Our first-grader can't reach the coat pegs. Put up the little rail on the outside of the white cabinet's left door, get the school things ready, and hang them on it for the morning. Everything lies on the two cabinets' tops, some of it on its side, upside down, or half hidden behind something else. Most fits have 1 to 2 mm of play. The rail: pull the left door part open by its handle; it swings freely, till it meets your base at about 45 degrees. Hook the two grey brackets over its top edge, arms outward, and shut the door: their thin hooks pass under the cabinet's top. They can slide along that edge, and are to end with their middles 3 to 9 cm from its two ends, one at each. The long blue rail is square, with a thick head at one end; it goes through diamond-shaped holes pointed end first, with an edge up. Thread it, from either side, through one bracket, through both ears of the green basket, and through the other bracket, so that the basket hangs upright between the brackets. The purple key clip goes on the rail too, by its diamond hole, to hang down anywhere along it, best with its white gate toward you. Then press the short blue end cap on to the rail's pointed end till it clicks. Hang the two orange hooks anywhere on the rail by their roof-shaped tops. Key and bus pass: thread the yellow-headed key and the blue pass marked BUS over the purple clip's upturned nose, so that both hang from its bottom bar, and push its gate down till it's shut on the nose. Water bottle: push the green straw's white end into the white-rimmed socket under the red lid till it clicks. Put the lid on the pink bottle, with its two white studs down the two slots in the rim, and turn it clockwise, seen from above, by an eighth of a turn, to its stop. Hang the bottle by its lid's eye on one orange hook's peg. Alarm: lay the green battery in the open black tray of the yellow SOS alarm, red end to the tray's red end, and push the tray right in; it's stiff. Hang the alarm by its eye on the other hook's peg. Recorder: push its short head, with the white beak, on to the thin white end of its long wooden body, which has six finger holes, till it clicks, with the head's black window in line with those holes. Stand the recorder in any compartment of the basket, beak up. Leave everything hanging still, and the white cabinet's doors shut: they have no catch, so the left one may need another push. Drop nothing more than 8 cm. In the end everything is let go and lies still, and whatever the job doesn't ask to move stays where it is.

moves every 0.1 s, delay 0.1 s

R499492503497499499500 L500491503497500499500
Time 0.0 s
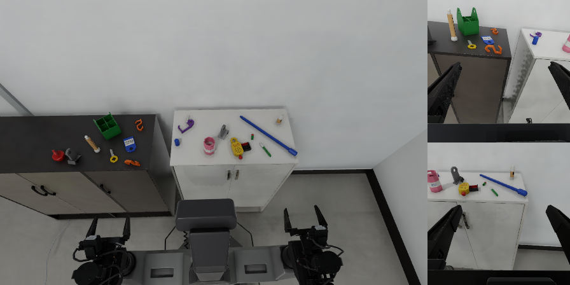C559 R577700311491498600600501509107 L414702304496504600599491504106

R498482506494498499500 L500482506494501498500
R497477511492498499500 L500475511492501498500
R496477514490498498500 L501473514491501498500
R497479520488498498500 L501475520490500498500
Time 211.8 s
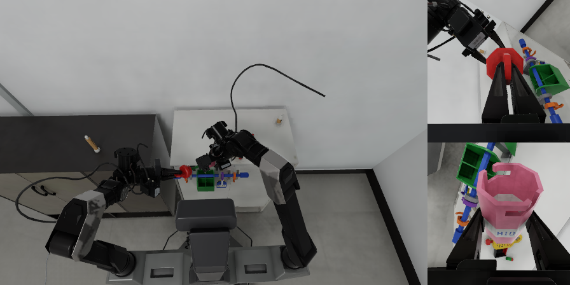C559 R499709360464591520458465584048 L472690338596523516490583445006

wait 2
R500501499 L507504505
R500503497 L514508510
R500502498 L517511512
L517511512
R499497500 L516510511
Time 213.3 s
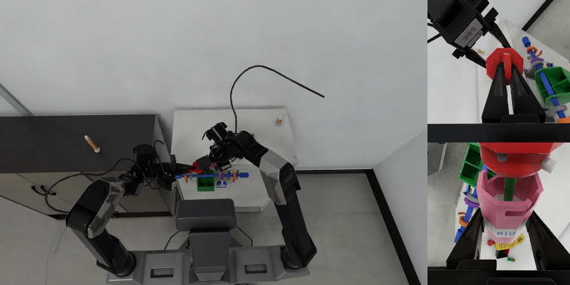C559 R499710359464591520458466584048 L484697346596523516489583445006

L506502505
L504501504
L502500502
L501498501
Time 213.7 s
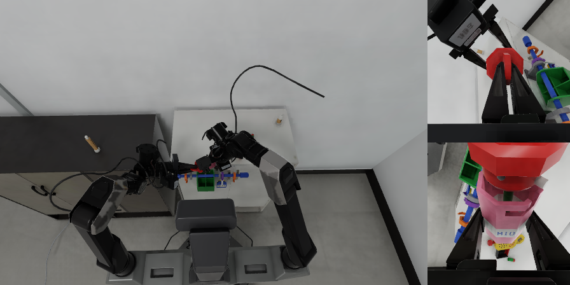C559 R499710359464591520458466584048 L485698347596523516489583445006

L500498501
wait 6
R500500502
R499499505500499499490
R500500504
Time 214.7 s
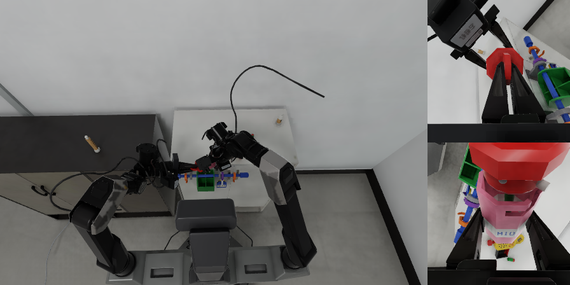C559 R499709360464591520458465584048 L485698348596523516489583445006

R500503503
R501504500
R501503500
R501502500
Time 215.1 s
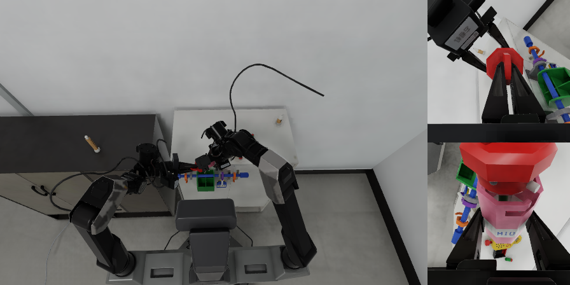C559 R499709360464591520457465583048 L485698348596523516489583445006

R501502501
R501502500
hold
hold
hold
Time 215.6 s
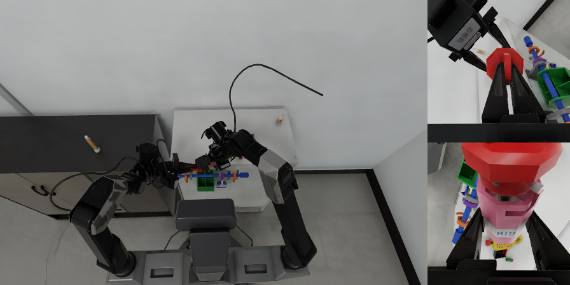C559 R499710360464591519457466583048 L486698348596523516489583445006

hold
L502501501
L503502502
L503503502
L504503502
L506502503
L507503504
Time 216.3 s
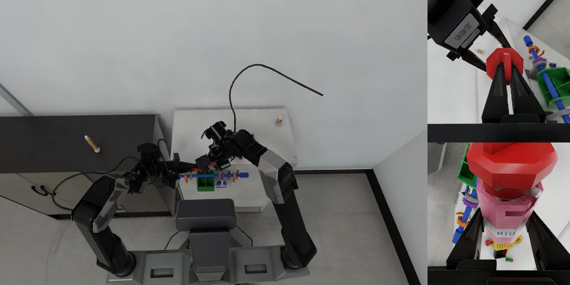C559 R499710360465592519457466583048 L487699349596523516489583445006

L506503503
L505503503
L506502503
L506502503
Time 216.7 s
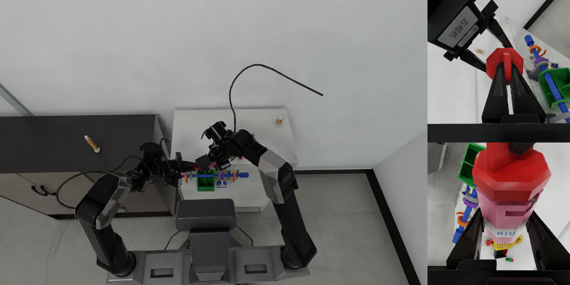C559 R499710360465592519457466583048 L488700350596523516489583445006

L504501502
L502500500
hold
hold
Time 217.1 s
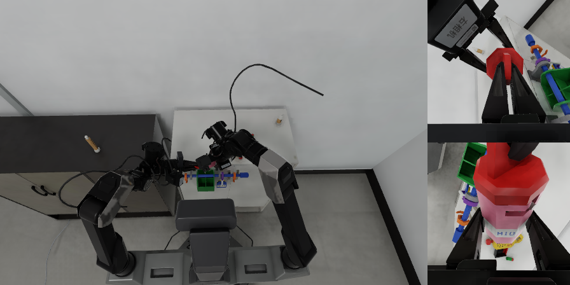C559 R500710361465592520457466584048 L489700351596523516490583445006

hold
L500501500
L500501500500501499495
L499500500505504502495
L499499500511507506495
L499499500512507508495
L500498500511507509495
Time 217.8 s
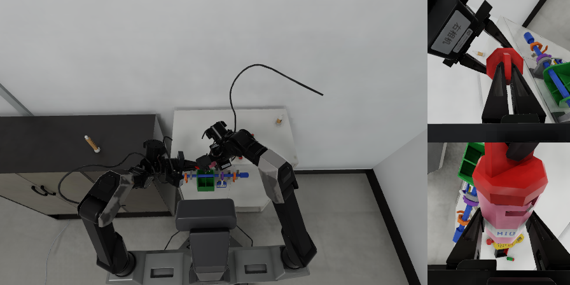C559 R500711361466592519457467584048 L489701351595529511478588458006

L500499500511507509495
L500499500511507508495
L500499500511507508495
L501499500511507508495
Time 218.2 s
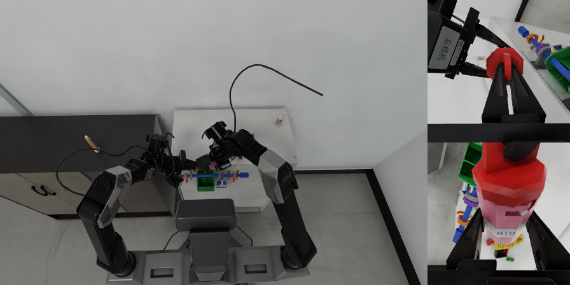C559 R499711360465592519457466584048 L489701350592539508465590474006

L501499500512507508495
L501500500512507509495
L501499500511508509495
L501499500511508508495
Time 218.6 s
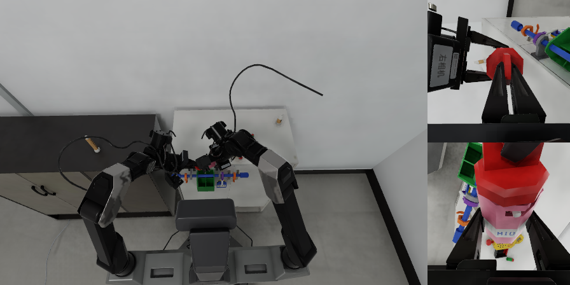C559 R499711360465592519457466584048 L489701351587549506451587493006

L501500500511507508495
L501500500512507508495
L501500500507505505495
L501500500502502502495
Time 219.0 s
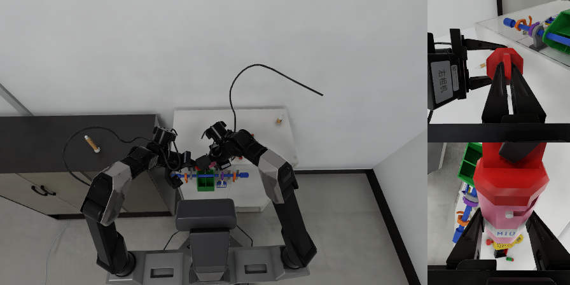C559 R499710361465592520457466584048 L489701351582557506443582508006

hold
hold
hold
hold
hold
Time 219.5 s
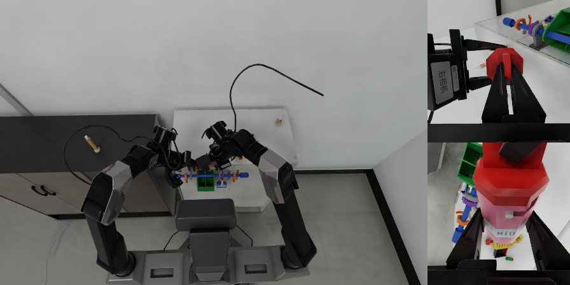C559 R499710361465592520457466584048 L489701351582557506442581509006

hold
R500500500 L500501499500501500516
R500500501 L500501499500500500516
L490493500499499500512
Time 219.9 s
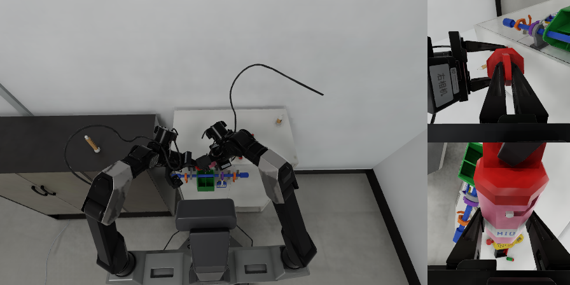C559 R499710360465592519457466584048 L489701350581558505442581511020

R501500502 L479484502
R502499501 L473480502
R502499501 L472477502
L482486501
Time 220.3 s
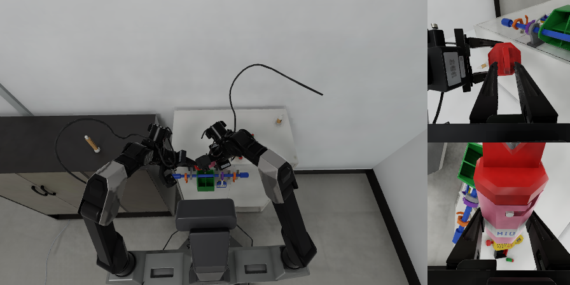C559 R499710360465592519457466584048 L482696350581558504442580511020

L492493502
R504505495499508500490 L497497501
R507511490498516500490 L497498500
R508514486498518500490 L498498500
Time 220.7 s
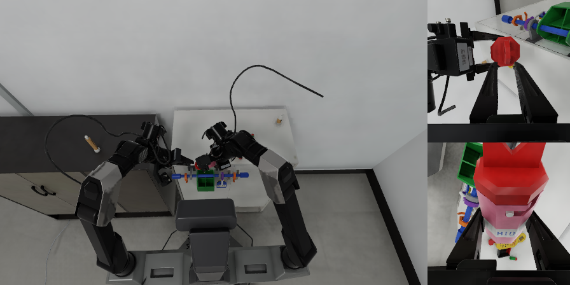C559 R501714359469592522470468590048 L480695350581558505442581511020

R507513485499517501490
R508513486500517501490
R509513485500518502490
R508513485500518503490
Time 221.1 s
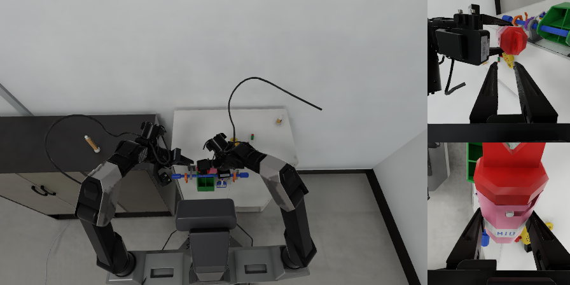C559 R505720355474592529496469595048 L480694350581558506442581510020

R508513486501517503490
R508514487502517504490
R508514486502517504490
R508515486502517505490
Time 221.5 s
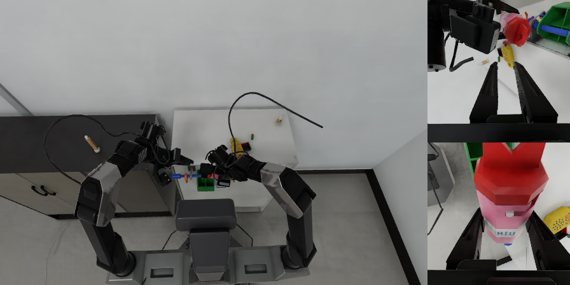C559 R508726351478590537523467592048 L480694350581558506442581510020

R507515486502517505490
R508516487502517505490
R508516487502516505490
R508517488502516506490
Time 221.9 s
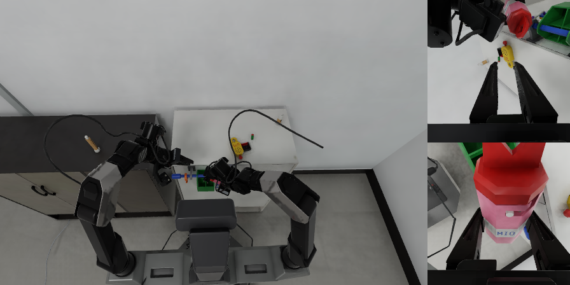C559 R511731347481588544545468583048 L480694350581558506442581510020

R508517488502517506490
R509518488502517506490
R508520488503516506490
R509521488503516505490
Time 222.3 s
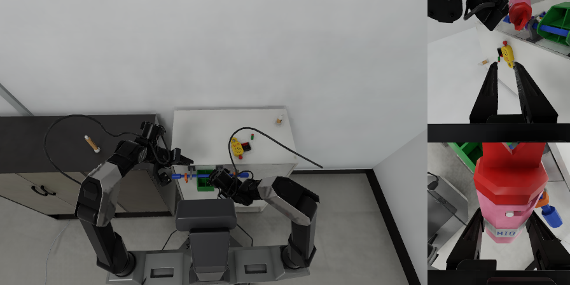C559 R515739343485584553570471565048 L480694350581558506442581510020

R509522488502516505490
R509524488503516505490
R508524489503516505490
R509526489503516504490
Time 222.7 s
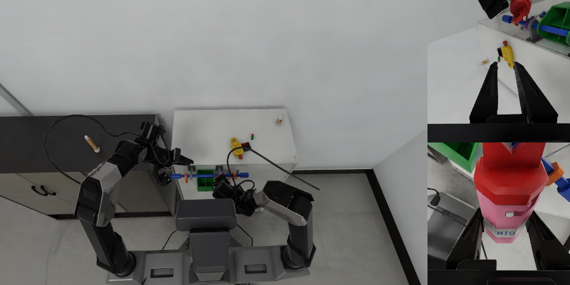C559 R518745340491581558585476547048 L480694350581558506442581510020

R509527491504516504490
R509530492504516503490
R509531492504516502490
R509533494505516502490
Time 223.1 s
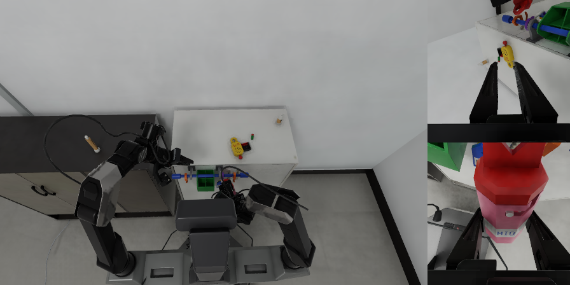C559 R522754338500576565596481522048 L480694350581558506442581510020

R509534495506515502490
R507524496503508499490
R507522495503507499490
R506519497506509502490
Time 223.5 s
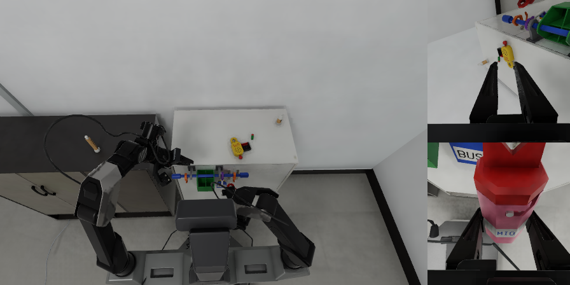C559 R524763338508570571599486503048 L480694350581558506442581510020

R506521496505508501490
R506516496502505499490
R504512501501503499490
R503509504502503500490
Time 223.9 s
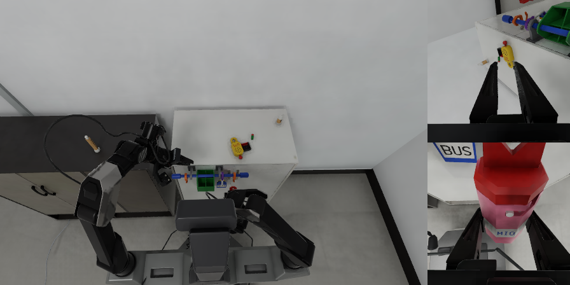C559 R525768337512568573599487496048 L480694350581558506442581510020

R503509505503503501490
R504509505502503500490
R504508505502504500490
R505508505502504500490
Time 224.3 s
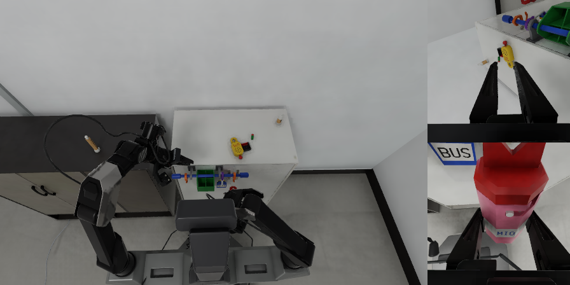C559 R526771339514566574599489492048 L480694350581558506442581510020

R503507505502503501490
R503505503
R503503501
R502501501
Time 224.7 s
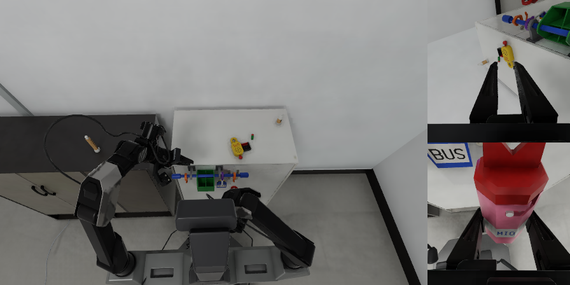C559 R526772340515565575599489490048 L480694350581558506442581510020

R502501501
R502501501
R502501501
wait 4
R500496506500501499490
R499492513
R499492517
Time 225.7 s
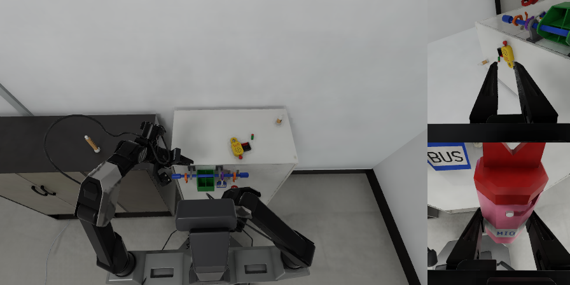C559 R527771343517565574599488489048 L480694350581558506442581510020

R498494516
R499499512500501500490
R499502510
R499504508
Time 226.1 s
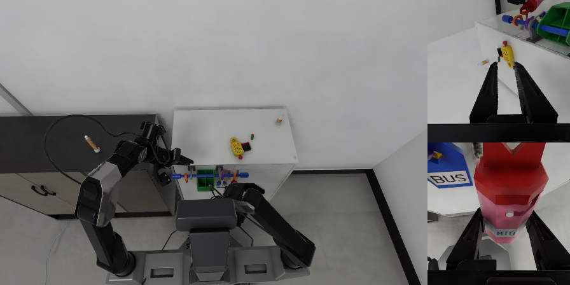C559 R526770347517564575599488488048 L480694350581558506442581510020

R501506507
R500506507501500500490
R500506507502500500490
R501506507504500498490
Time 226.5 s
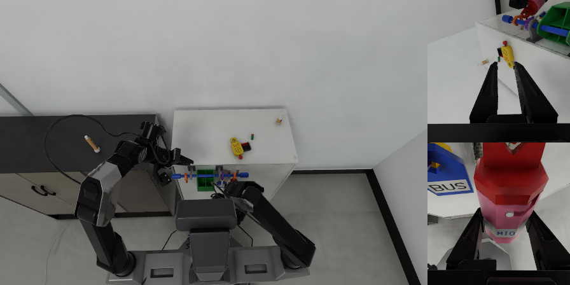C559 R526772350517562576598488487048 L480694350581558506442581510020

R502505507505500498490
R502506506505500498490
R502506506506500498490
R503506506506500497490
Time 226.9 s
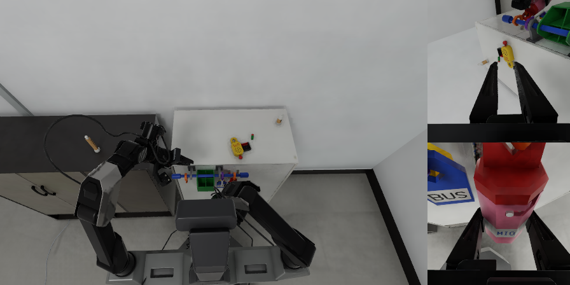C559 R526773353518556581598489486048 L480694350581558506442581510020

R503505506507499497490
R503505505506499498490
R503506504505500498490
R503507504504500498490
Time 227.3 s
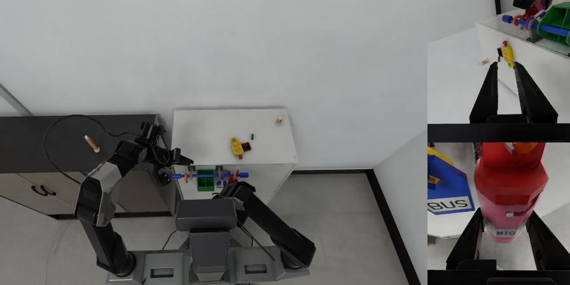C559 R526774356519548586598488485048 L480694350581558506442581510020

R501506503
R501504501
hold
hold
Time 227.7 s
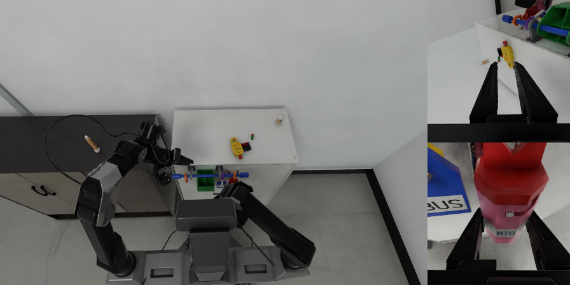C559 R527775357519546587598487485048 L480694350581558506442581510020

hold
R500500500501500500514
R499500500501500500512
R500501500500500499510
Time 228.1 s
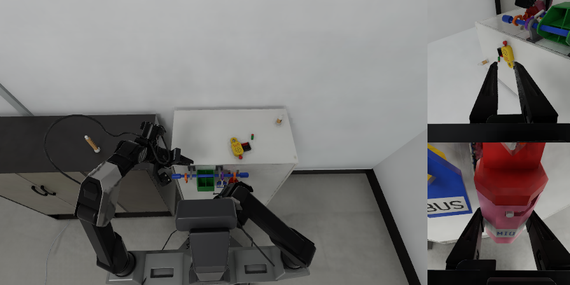C559 R527775357519545587598488485058 L480694350581558506442581510020

hold
hold
hold
R497494487
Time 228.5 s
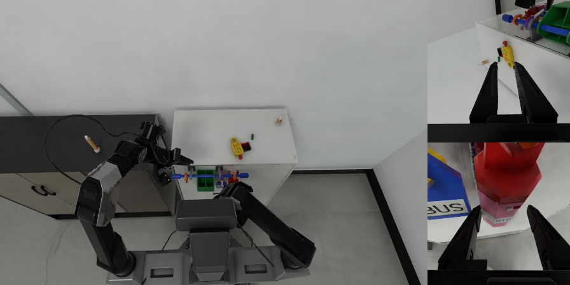C559 R527775356520545587598487484058 L480694350581558506442581510020

R494487476
R489476476496496500500
R487468483492494500500
R490460495489494502496
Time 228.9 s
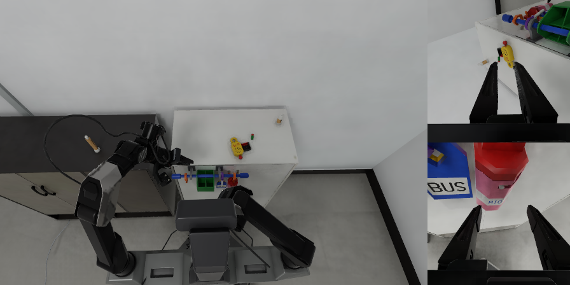C559 R526769348518553583598482490058 L480694350581558506442581510020

R490456503488494503500
R491453508489494506494
R493453509490495507500
R495453508490495507495
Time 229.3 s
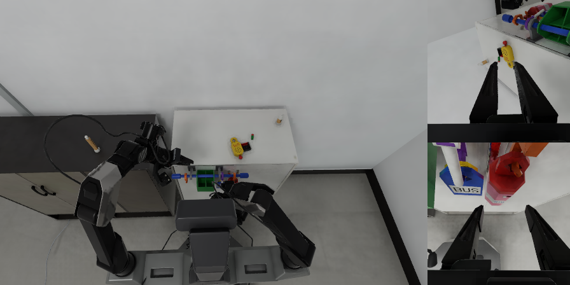C559 R523756348509569572599483504052 L480694350581558506442581510020

R494454508490495507500
R497454512491496507495
R499455515492497507500
R505459519493500506494
